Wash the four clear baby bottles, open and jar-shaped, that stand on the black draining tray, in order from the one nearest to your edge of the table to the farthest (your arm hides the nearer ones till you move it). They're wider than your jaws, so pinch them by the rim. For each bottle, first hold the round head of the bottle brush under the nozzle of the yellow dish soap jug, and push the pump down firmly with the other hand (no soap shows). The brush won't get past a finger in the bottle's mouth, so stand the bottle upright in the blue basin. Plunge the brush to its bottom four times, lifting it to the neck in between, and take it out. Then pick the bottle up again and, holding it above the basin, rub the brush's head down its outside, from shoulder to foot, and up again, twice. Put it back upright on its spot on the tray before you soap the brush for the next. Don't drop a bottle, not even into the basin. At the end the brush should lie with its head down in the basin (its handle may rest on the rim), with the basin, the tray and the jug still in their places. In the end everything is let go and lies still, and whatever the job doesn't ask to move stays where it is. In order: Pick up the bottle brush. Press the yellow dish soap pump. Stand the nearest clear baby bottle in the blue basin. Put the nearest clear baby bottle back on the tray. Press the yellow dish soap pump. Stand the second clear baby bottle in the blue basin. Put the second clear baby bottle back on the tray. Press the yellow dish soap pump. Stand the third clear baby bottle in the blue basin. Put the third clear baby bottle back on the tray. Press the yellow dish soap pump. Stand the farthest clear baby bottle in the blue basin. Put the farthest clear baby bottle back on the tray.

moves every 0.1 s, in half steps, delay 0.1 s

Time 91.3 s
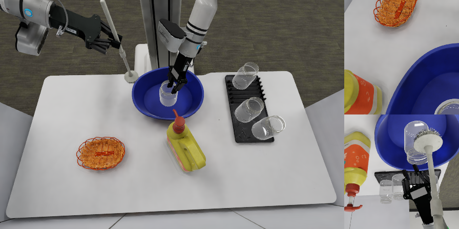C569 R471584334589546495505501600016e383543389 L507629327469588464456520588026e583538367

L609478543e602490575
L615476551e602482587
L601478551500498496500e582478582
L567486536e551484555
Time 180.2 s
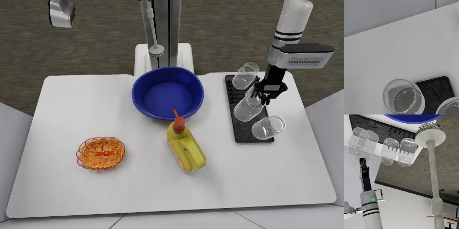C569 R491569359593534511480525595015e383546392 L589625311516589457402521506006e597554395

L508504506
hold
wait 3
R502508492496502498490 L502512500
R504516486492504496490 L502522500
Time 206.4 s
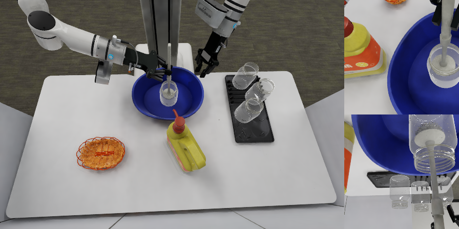C569 R505611332592539495505501600015e405561380 L530623338471589464456521587025e596557400

R500528504
R502528504
R502528504
R504526502
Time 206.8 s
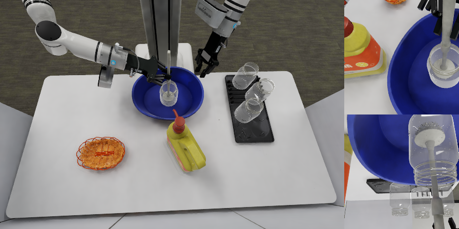C569 R504617332592539494506501600015e408563380 L530623338471589464456521587025e596557400

R502526502
R504514504
R504504504
R500490502
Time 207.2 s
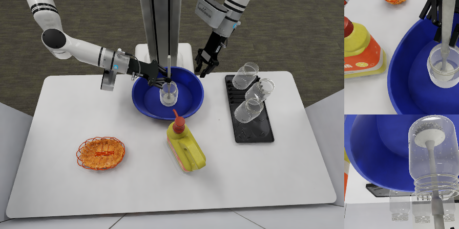C569 R505620332592539495506500600015e410564380 L530623338471589464456521587025e596557400

R500478502
R496472500
R494474500
R494474500
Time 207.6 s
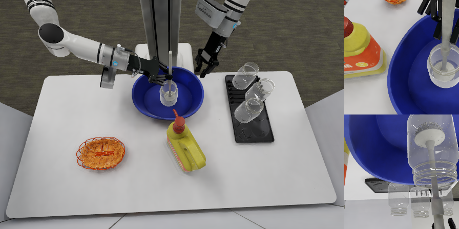C569 R506615332592538495506500600015e407563380 L530623338471589464456521587025e596557400

R494474502
R494474502
R494476500
R494474500
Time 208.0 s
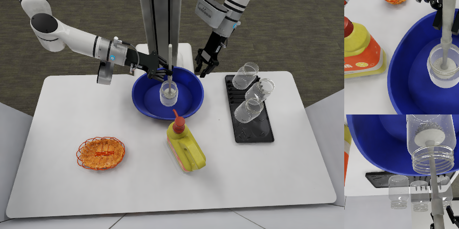C569 R506609332592538495506500600015e404560380 L530623338471589464456521587025e596557400

R496474500
R496474500
R496474502
R496472502
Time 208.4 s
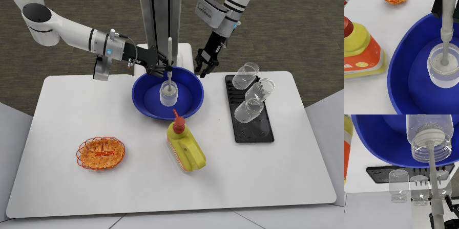C569 R505603332592538495506500600015e401558380 L530623338471589464456521587025e596557400

R496472500
R496474500
R498496500
R498520498
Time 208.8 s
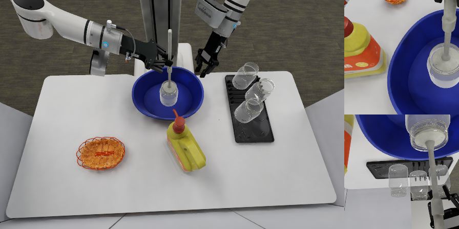C569 R505599332592539495506500600015e400556379 L530623338471589464456521587025e596557400

R498530500
R500530506
R500530506
R500530504
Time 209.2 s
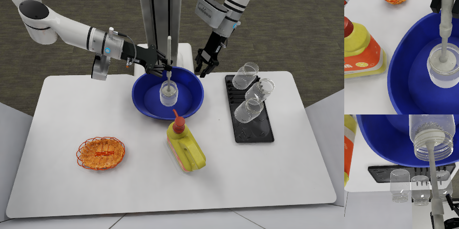C569 R505605331592539494506501600015e402558380 L530623338471589464456521587025e596557400

R502528504
R502526504
R500526504
R500528504
